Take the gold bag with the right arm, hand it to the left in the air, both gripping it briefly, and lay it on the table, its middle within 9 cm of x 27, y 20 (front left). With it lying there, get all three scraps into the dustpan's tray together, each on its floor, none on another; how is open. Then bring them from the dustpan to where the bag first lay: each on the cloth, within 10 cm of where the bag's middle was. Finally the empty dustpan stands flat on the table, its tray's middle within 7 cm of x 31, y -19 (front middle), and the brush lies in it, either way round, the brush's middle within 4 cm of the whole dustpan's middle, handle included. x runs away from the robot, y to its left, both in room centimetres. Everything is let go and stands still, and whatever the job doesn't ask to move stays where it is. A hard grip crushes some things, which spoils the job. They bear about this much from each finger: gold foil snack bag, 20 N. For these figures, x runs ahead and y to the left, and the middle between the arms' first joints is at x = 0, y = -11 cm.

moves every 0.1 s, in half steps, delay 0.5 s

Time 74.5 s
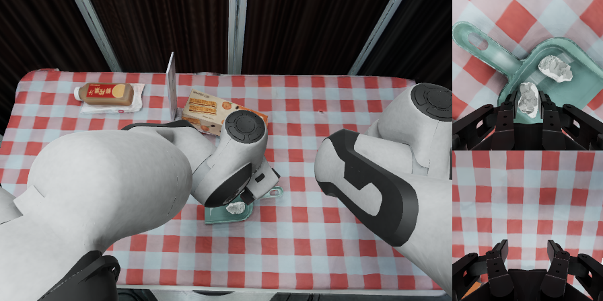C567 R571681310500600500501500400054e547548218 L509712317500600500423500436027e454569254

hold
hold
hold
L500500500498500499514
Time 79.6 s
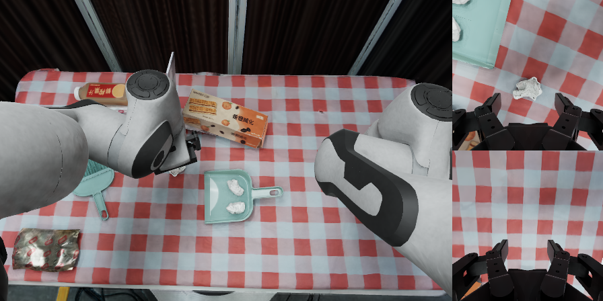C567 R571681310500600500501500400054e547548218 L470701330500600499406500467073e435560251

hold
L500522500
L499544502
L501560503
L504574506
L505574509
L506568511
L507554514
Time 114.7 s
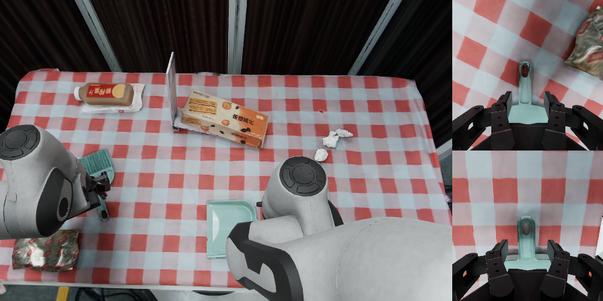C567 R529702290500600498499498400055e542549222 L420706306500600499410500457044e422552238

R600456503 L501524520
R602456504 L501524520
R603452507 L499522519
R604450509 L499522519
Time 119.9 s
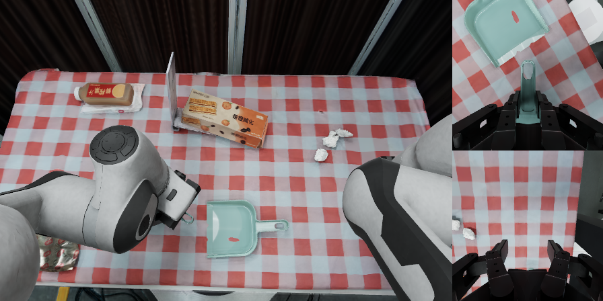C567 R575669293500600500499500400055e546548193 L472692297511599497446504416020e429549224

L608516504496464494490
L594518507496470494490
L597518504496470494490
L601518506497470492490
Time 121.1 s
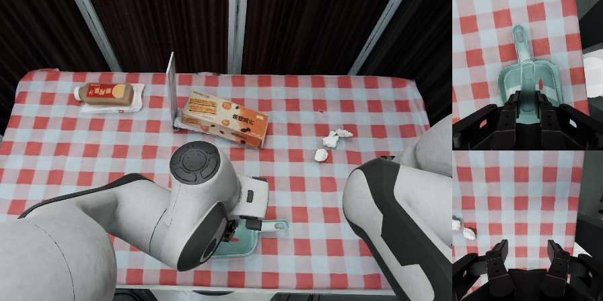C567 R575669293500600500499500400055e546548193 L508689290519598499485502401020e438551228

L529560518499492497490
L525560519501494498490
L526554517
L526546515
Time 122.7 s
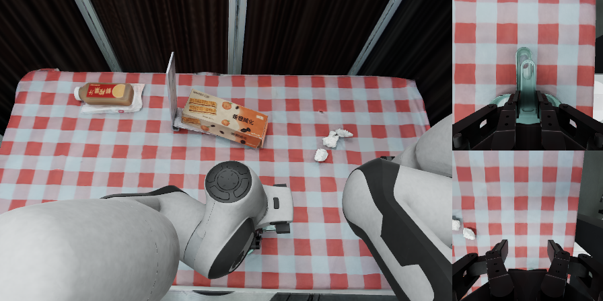C567 R575669293500600500499500400055e546548193 L520701289522598500500500400020e449557239

L509512504
L504504501
hold
L496492499
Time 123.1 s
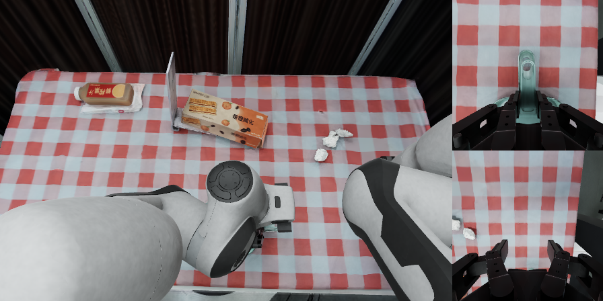C567 R575669293500600500499500400055e546548193 L522701290523597500501500400020e449558240

L494492498
L494492498
L494492498
L494492498
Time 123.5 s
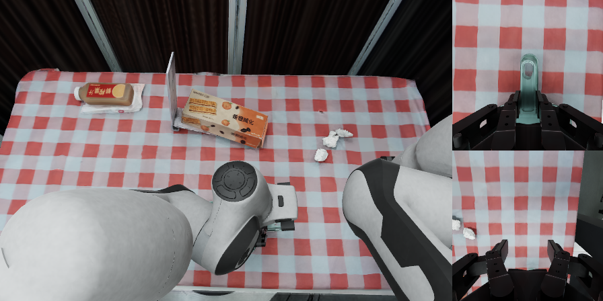C567 R575669293500600500499500400055e546548193 L524704291523597500502500400020e452560242

L494492498
L494492498
L493494497
L491498494
L491500494
L493502495
hold
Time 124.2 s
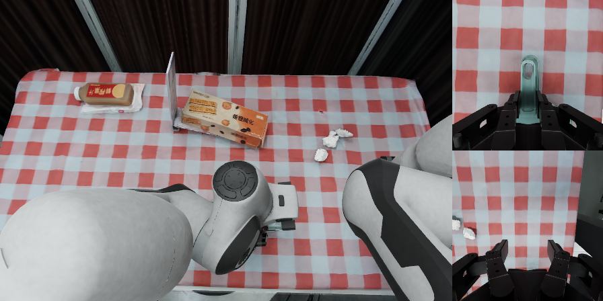C567 R575669293500600500499500400055e546548193 L524704291523597501502500400020e451560242

hold
hold
hold
L502500501498500499530
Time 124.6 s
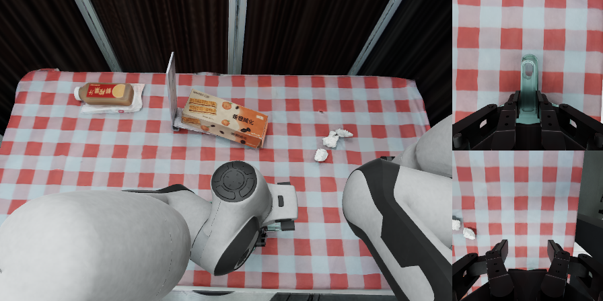C567 R575669293500600500499500400055e546548193 L523703291523597501502500400020e451560241

L502500501498500499530
L502500501498500499530
L501500503498500499521
L501500503500500500508
hold
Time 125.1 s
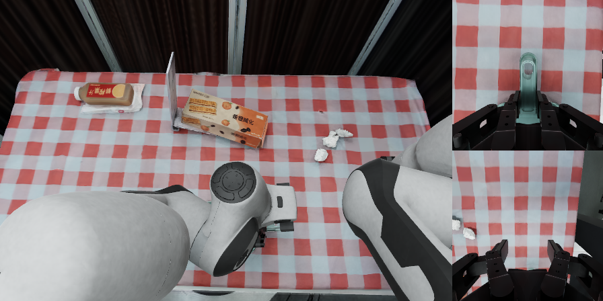C567 R575669293500600500499500400055e546548193 L523703290523597501502500400020e451560241

hold
hold
hold
hold
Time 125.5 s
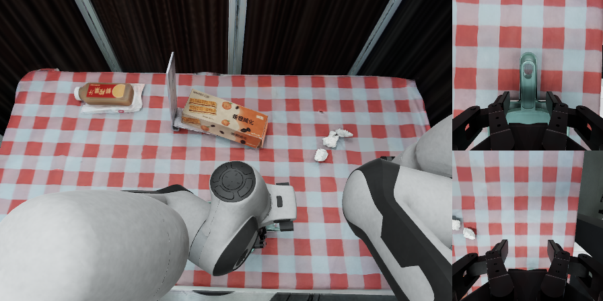C567 R575669293500600500499500400055e546548193 L523703290523597500502500400050e451560242

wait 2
L497460501
L490422503
L464402509
L435394517
L408418521
L389446520
L385470519
L388482516
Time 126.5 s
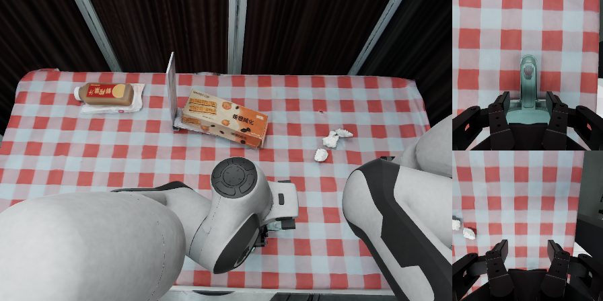C567 R575669293500600500499500400055e546548193 L523699291523597500501499400050e448558239

L393484515
L399482516
L399478516
L399476516
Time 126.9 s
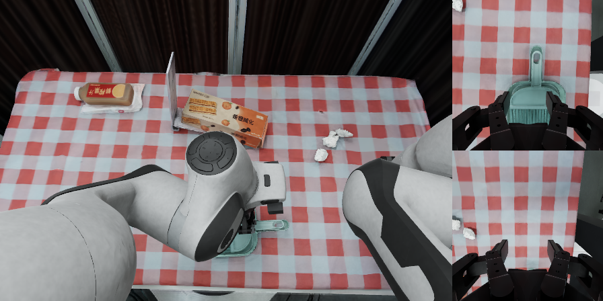C567 R575669293500600500499500400055e546548193 L513686295523597500502500400050e439552230

L401474516
L399474516
L401474516
L401476516
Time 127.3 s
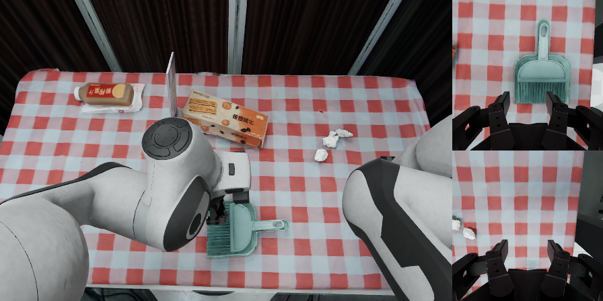C567 R575669293500600500499500400055e546548193 L500683299522597500502500400050e434550225

L401476516
L401478516
L406480514
L426486507
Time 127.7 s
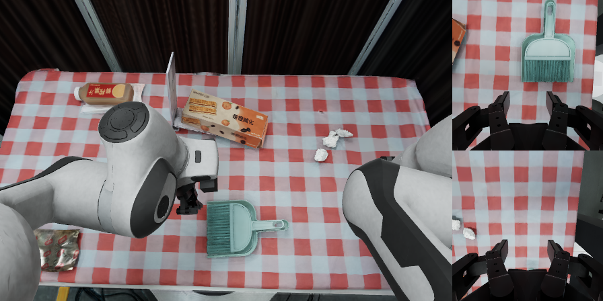C567 R575669293500600500499500400055e546548193 L486680303522598500502500400050e429548221

L436490505
L445492504
L447494503
L449494503
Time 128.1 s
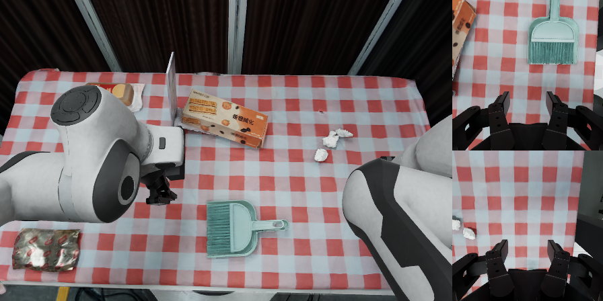C567 R575669293500600500499500400055e546548193 L471675307524597500503499400050e425547216

L454494501
L461496502
L465496501
L468496500
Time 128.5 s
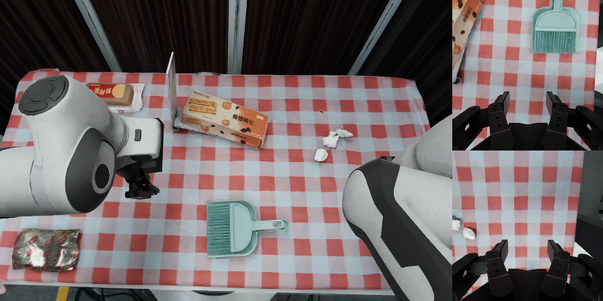C567 R575669293500600500499500400055e546548193 L463673309524597500503499400050e423547214

L467496502
L469496503
L473498502
L478500500
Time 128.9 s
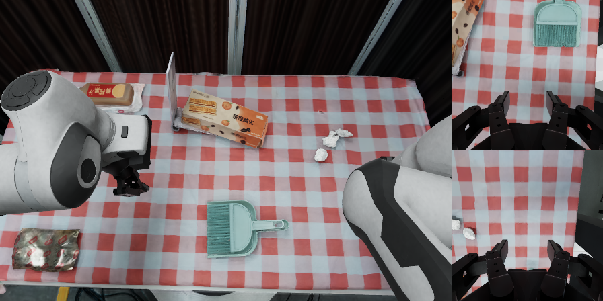C567 R575669293500600500499500400055e546548193 L458672310524597500503499400050e422547213

L483500500
L486500499
L486500499
L486500499
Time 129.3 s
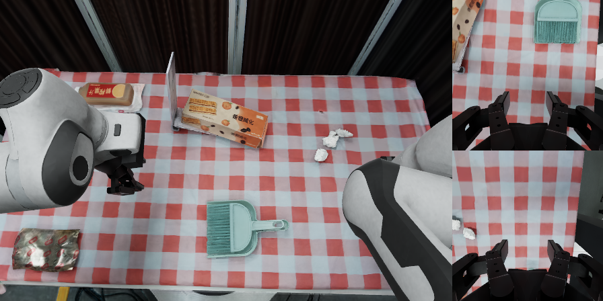C567 R575669293500600500499500400055e546548193 L456671310524597500503499400050e421547213

L487500499
L492500499
L494502498
L499502497
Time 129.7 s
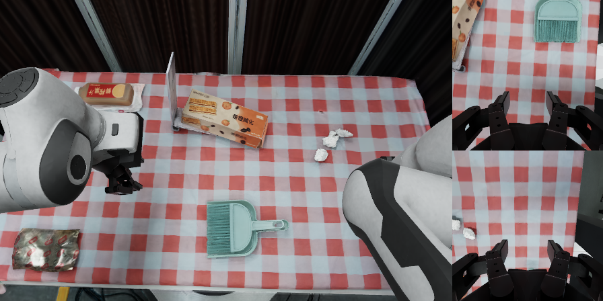C567 R575669293500600500499500400055e546548193 L455671311524597500503499400050e421547213

L500502496
L501502496
hold
hold
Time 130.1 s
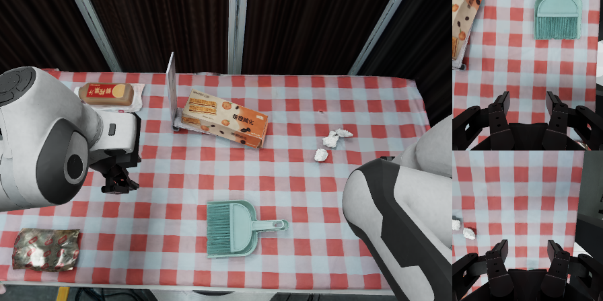C567 R575669293500600500499500400055e546548193 L454671311523597500502500400050e421547212

hold
hold
hold
hold
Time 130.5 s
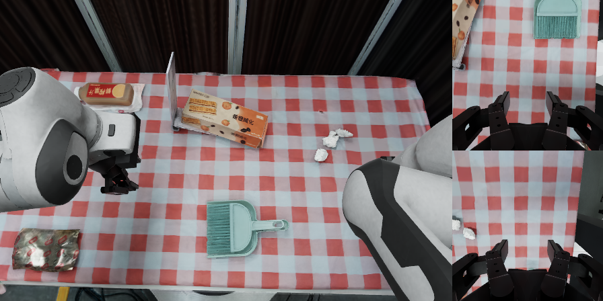C567 R575669293500600500499500400055e546548193 L453671311523597500502500400050e421547212

hold
hold
hold
hold
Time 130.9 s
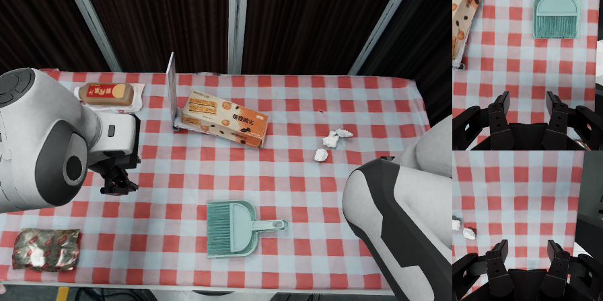C567 R575669293500600500499500400055e546548193 L453671310523597500502500400050e421547212

hold
hold
hold
hold
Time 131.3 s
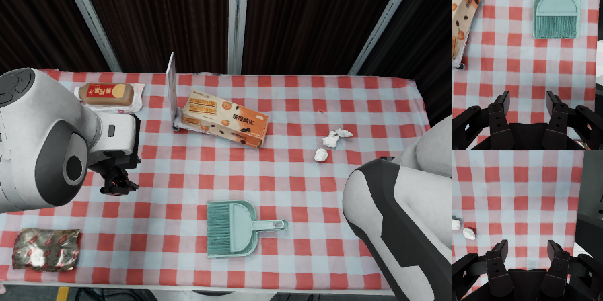C567 R575669293500600500499500400055e546548193 L453671310523597500502500400050e421547212

hold
hold
hold
hold
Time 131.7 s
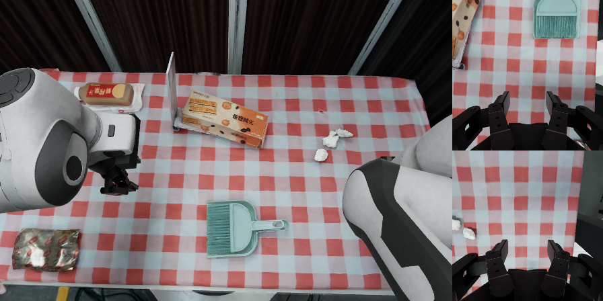C567 R575669293500600500499500400055e546548193 L453671310523597500502500400050e421547212

done
